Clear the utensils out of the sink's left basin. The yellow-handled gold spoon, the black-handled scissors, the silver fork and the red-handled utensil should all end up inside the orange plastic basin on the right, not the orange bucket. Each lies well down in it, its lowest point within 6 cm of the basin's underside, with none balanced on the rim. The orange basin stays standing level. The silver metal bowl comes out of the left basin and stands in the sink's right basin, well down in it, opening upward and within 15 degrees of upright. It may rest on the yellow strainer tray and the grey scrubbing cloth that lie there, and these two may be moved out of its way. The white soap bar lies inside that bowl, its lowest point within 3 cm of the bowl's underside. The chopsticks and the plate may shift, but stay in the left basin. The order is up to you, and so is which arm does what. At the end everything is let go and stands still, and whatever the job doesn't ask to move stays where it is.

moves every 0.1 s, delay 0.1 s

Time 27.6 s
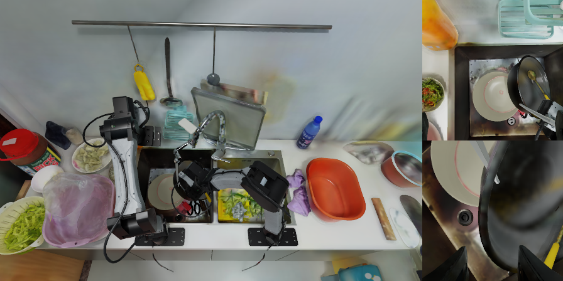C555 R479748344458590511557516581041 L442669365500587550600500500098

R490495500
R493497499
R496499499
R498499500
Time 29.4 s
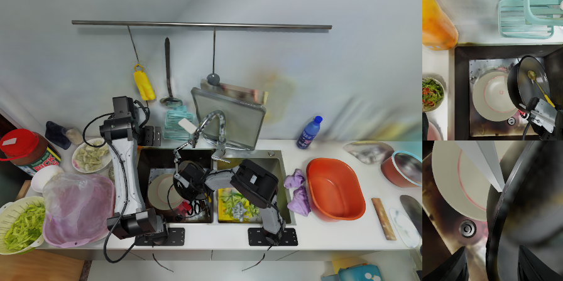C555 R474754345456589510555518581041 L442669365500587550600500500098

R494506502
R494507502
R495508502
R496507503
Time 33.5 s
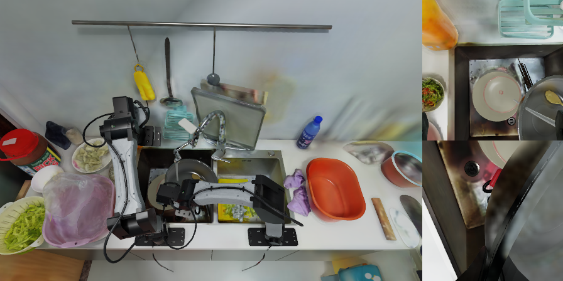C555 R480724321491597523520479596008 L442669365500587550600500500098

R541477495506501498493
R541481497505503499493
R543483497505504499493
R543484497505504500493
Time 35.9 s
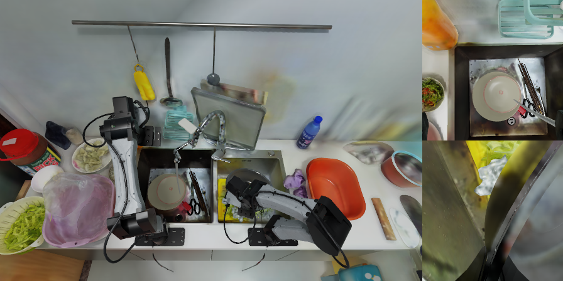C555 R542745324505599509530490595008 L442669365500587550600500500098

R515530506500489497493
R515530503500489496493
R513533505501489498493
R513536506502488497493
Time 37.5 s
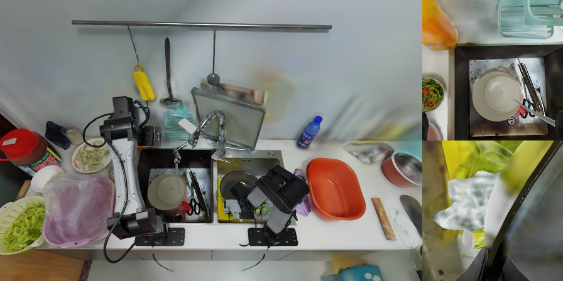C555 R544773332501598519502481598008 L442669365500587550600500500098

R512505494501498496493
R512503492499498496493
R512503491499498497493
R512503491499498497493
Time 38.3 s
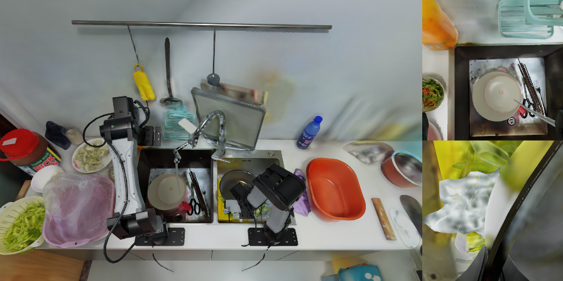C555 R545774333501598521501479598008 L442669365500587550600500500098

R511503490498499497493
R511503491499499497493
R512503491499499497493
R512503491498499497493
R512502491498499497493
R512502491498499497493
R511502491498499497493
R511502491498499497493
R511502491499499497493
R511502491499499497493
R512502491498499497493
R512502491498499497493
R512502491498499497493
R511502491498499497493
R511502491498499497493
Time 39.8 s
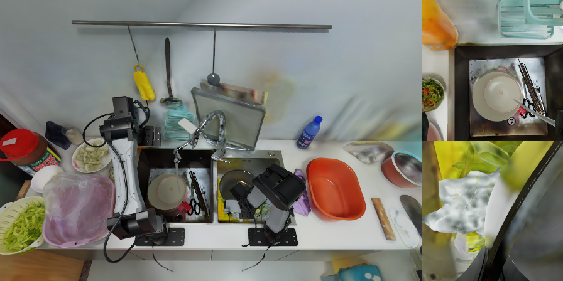C555 R545774333501598521500479598008 L442669365500587550600500500098

R510502491499499497493
R510502492
R511502491499500497493
R511502491499500497493
R511502491499500497493
R511502492498500497493
R511502492499500497540 L505501506500504500500
R510502492499500497540 L510502511500509499500
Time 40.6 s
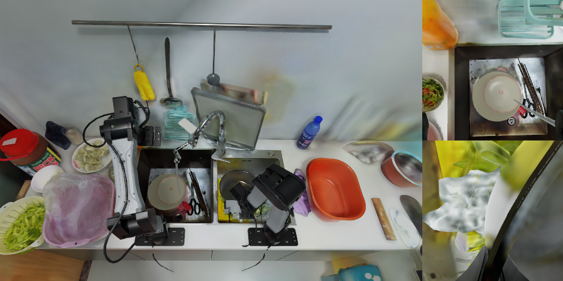C555 R545774332501598521500479598015 L442669365500587550600500500098

R509502492499500498528 L517504520500515499500
R507501494 L524504527501521499500
R507494493 L529501531503525498500
R506486492 L530500531504527498500
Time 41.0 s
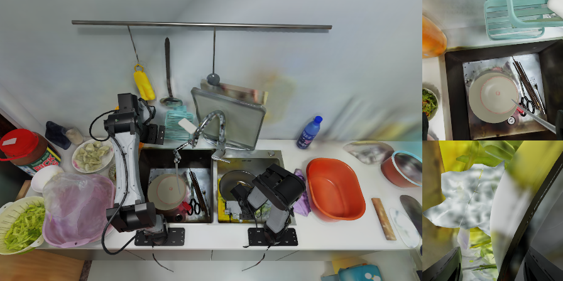C555 R546774331503598520499480598050 L447673372509588546599498484098

R503474494 L531500530505527498500
R499466497 L533500530505528498500
R497462501503501502500 L533501529505528498500
R493460506504502503500 L533501530506528498500
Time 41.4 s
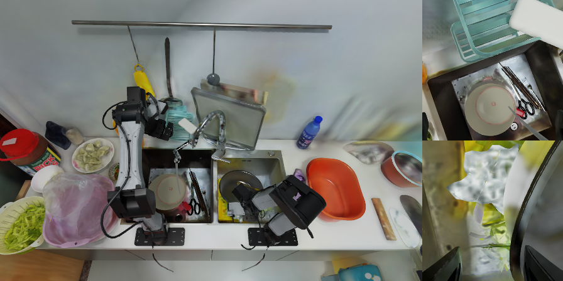C555 R549766327506598516497484599050 L455675380520587544593497463098

R497466520502509503500 L534502529506528498500
R503473531500516502500 L535502528506528498500
R509480538497521501500 L535503528507528498500
R512485537494520500500 L535504527507527498500
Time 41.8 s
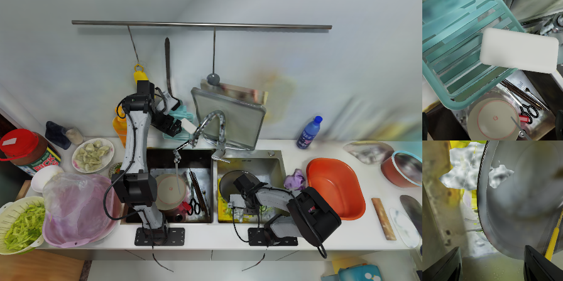C555 R550755334509599514512485598050 L465678390533586538579497438098

R513489536494520500500 L526501519506520498500
R511492536494520501500 L516497511505513498500
R511495537494521501500 L509493505505507498500
R511498537493522501500 L507492504504505498500
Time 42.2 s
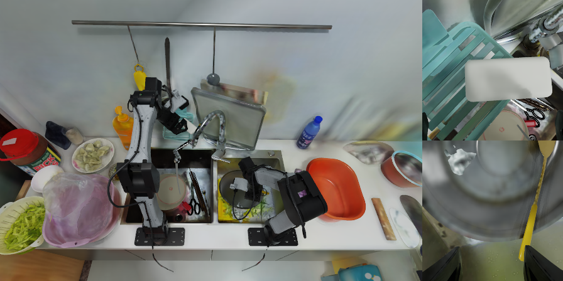C555 R555752345515599504530492595050 L470680394539585535570498428098

R510501537494523501500 L506494504504504498500
R509502534495521501500 L506494504503504498500
R506501525497517502500 L505494503503504498500
R505507517498513502500 L505494503503503498500
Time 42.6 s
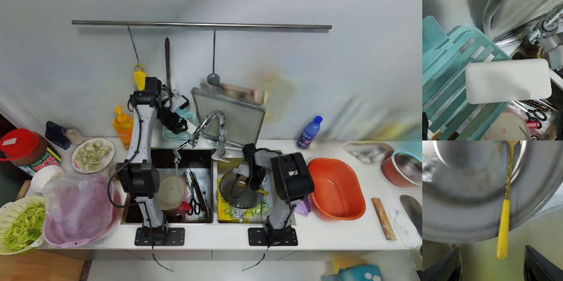C555 R559753357517598492551498586050 L470679394539585536569499427098

R504511511499510502500 L505495503502503498500
R504514508498509502500 L505495503502503498500
R502510506499507502500 L505495503502503498500
R500508507501505502500 L505496503502503498500
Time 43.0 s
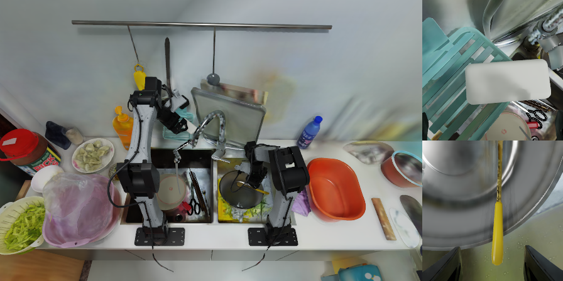C555 R561757359517598487557501582050 L470679394540585536568499427098

R500507505502504503500 L505496503502503498500
R500508504502503503500 L505496503502503498500
R501509501501503502500 L505496503502503498500
R501511497499503502500 L505496503502503498500
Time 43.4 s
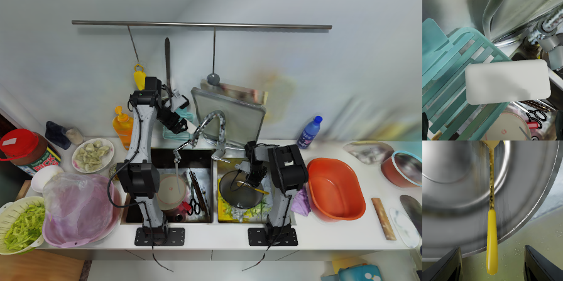C555 R561759361516598490558499581050 L470679394540584536568499427098

R502511494498503502500 L504497503502502498500
R502509493498503502500 L503498502
R502506493498502502500 L502499502
R501505493498502502500 L501500501
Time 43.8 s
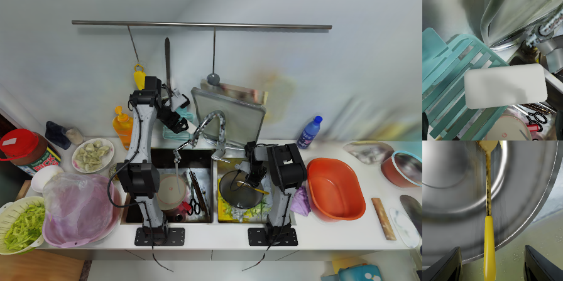C555 R561761362516598490558499581050 L471678394542583536567499426098

R501505493498502502500
R501505493498502502500
R501504493498502502500
R501504493498502502500
R501504494
R501504494
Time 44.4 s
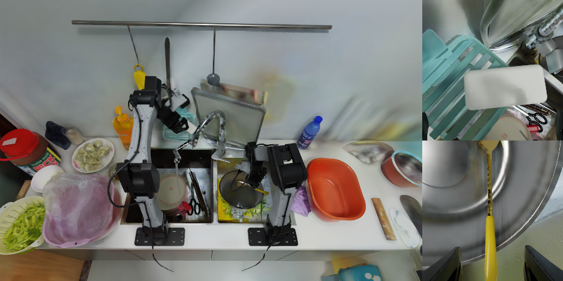C555 R561761361515598489559500581050 L471678395542583537567499426098

R501503494
R501503495
R501503495
R501503495
R501503495
R501503495
R501503495
R500502496
R499501498
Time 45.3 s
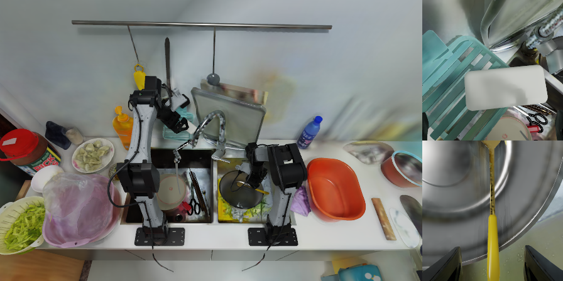C555 R562762360515598488559501580050 L471678395542583537567499426098

hold
hold
hold
R500505499500500500482 L503504500
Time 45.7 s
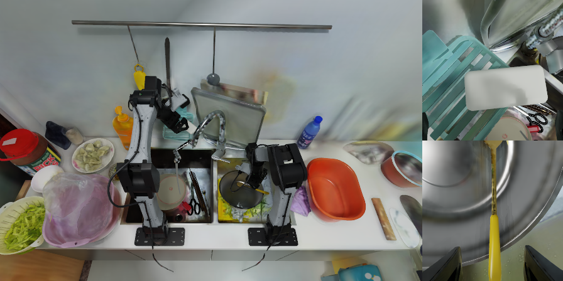C555 R562762360514598488560502580050 L471678395542583537567499426098

R501510499500499500482 L505507500500501500500
R502516498500499500491 L509513498498502500500
R502519498499498500500 L511517496498502501500
R503520497 L512517496
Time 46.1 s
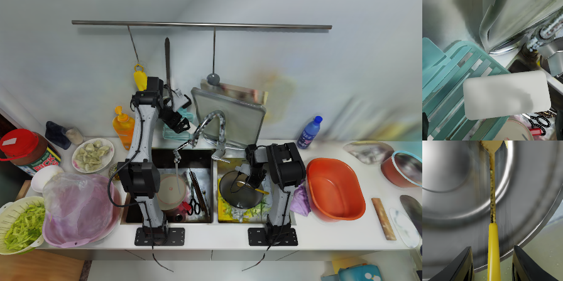C555 R562766360514598489560501580032 L473680396543582537565500424098

R503521497499497500500 L512517494498501500500
R502513498 L506508493
R502511498 L502505494
R502510499 L501502495
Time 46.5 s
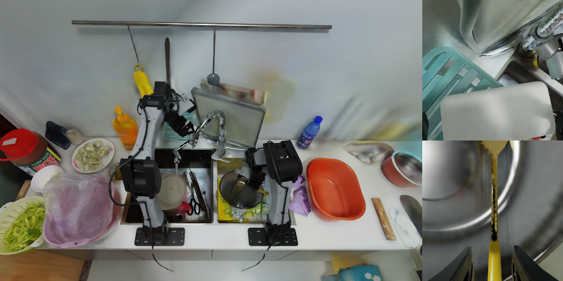C555 R562772360514598488558501581032 L477687397544583534562499422098

R503509498 L501502494
R503508497 L500501493
R502508499 L500500494
R502508499 L499500494
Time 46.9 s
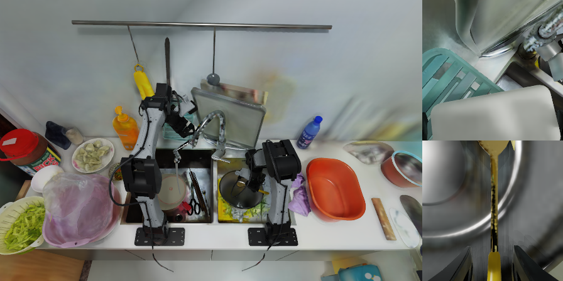C555 R563775360514598489558501581032 L478689397545583534562499422098

R502508498 L500502493
R502508499 L500504493499497501500
R502508499 L500506493498497501500
R502505498 L499505493497497501500
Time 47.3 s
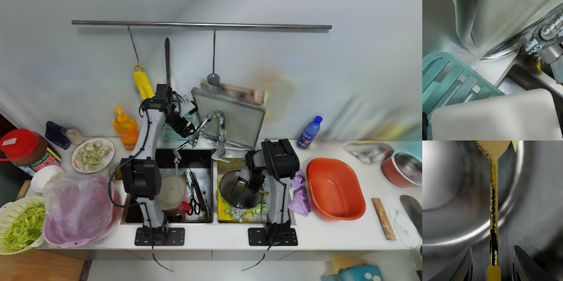C555 R563778359514598489558501581032 L478689398545582536562500422098

R502502499 L498505492497497501500
L498505492497497501500
L498505492497497501500
L498505492497497501500
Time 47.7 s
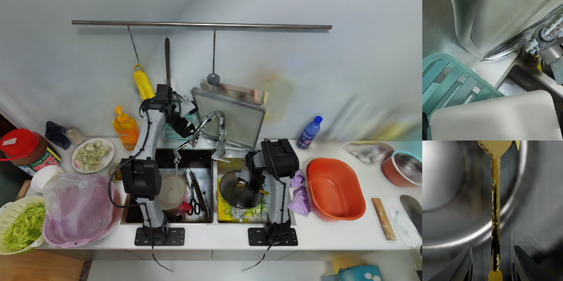C555 R563779359514598488558502581032 L479689398545582536562501422098

L498505492496497501500
L498505493496497501500
L498504493496497501500
L498505493496498501500
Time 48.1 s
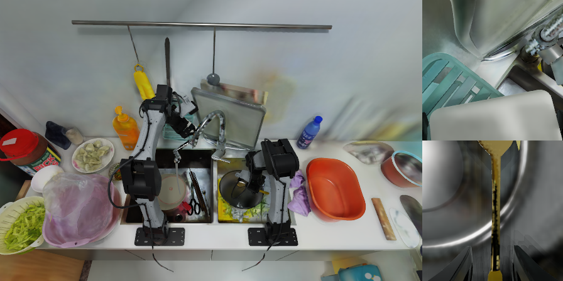C555 R563779359514598488558502582032 L479689398545581537562501422098

L498504493496498501500
L498504493496497501500
L498504494497497501500
L498504494496498501500
L498505493496498501500
L498504494497498501500
L498504494497497501500
L498505493496498501500
L498505493496498501500
L498504493496498501500
L498504493496498501500
L498504494497498501500
L498504494497498501500
L498505493496498501500
L498505493496498501500
L498504493496498501500
L498504493496498501500
L498504494497498501500
R500500500500500500468 L498504494497498501460
R500500500500500500468 L498505493496498501460
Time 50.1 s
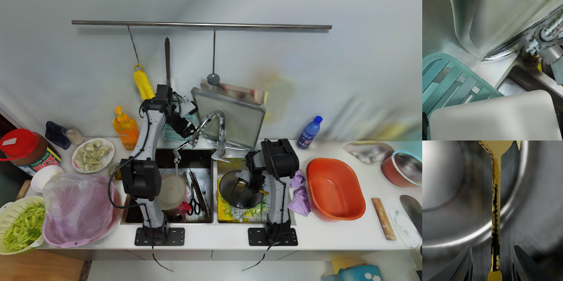C555 R563779359514598488557502582022 L479689398545581537562501422094

R500500500500500500490 L498505493496498501460
R500500500500499500493 L498505493496498501460
R500500500500499500493 L498505493496498501460
R500500500500500500493 L498505493496498501490
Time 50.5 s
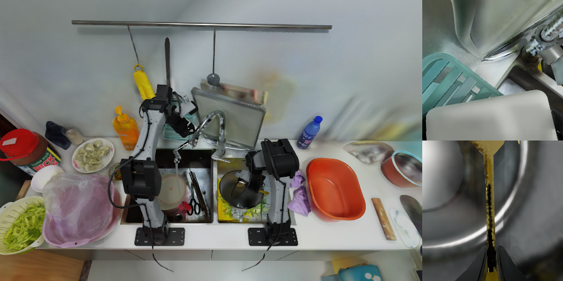C555 R563779359514598488557502582008 L479689398545581537562501422089

L498505493496498501490
L498505493496498501490
L498504495497498501490
L498504495497498501490
L498504496498498501490
L498504496
L498504497
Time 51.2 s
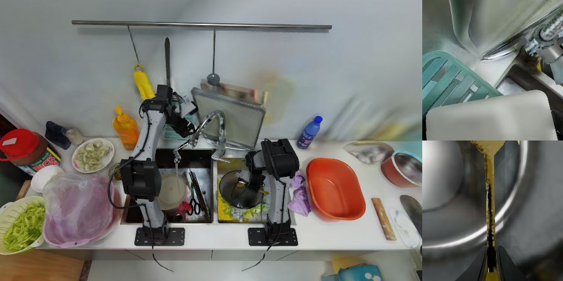C555 R563779359514598488557502582008 L479689397544582537563501422089

L498504498
L498504498
R501492499 L494496496
R502485497500501499493 L491488494
R504472496500502499493 L483472490
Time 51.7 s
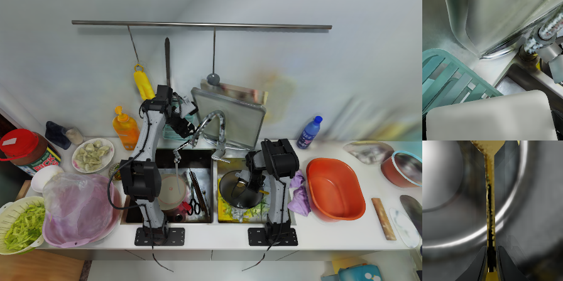C555 R563779358514598487557503582008 L479689396544583535563499422089

R506460498502504499493 L477457491503498501490
R508451499504505500493 L469444492509496502490
R510448498504507499493 L466439488513496503490
R510453497504507499493 L472447479513496505490
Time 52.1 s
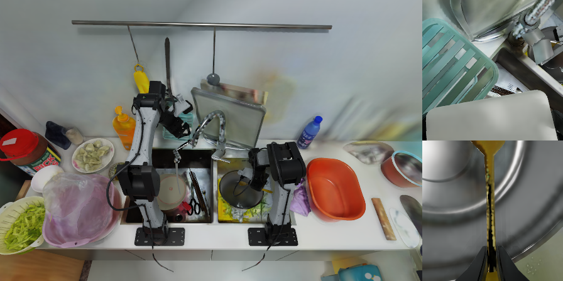C555 R566765356514598484561504579008 L471679387541586529567493426089

R509458499505507499493 L478450473515497506490
R509460501505506499493 L482453469515497506490
R506470504505505499493 L486464479513498505490
R507469508507505500493 L490474477511498505490
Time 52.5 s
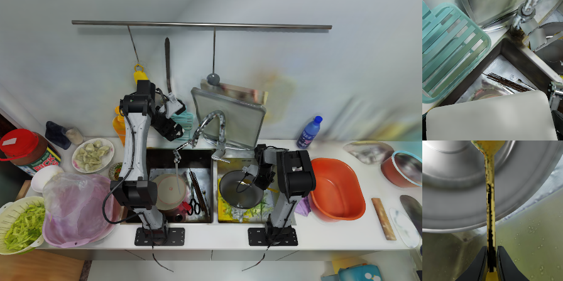C555 R569754353513598484566504575008 L467668377536585538570502429089

R509466506506506500493 L494482471508498505490
R511459504507507500493 L496484462507497506490
R507468508507505500493 L498484472507498505490
R507469506508505500493 L504490473506498504490
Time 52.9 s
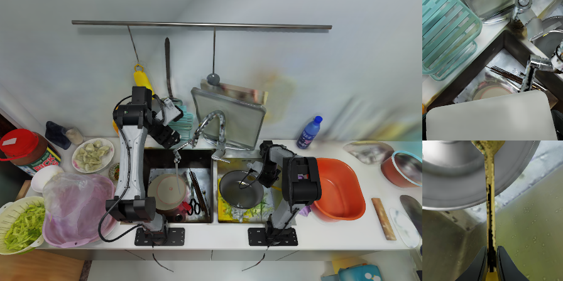C555 R572745353512598486570502571008 L466665366531585542571509431089

R509467503507506500493 L508498471503498504490
R512461501508508501493 L511501466502498504490
R509468506508506501493 L506496476504497503490
R509470505508506501493 L508500478503497502490
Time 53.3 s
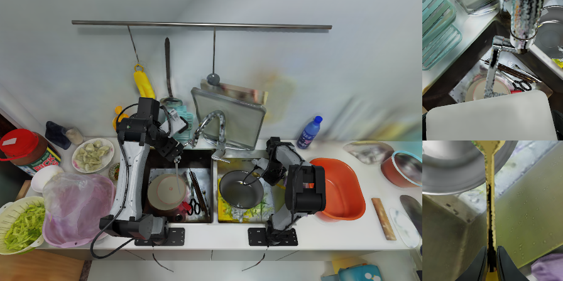C555 R575737352511599488574500567008 L470666357528587541570510430089

R511468501508506501493 L513507477502498502490
R513462499509507502493 L518511474501499501490
R509469503509505502493 L510503484503497500490
R509470503509505502493 L511505489503497500490
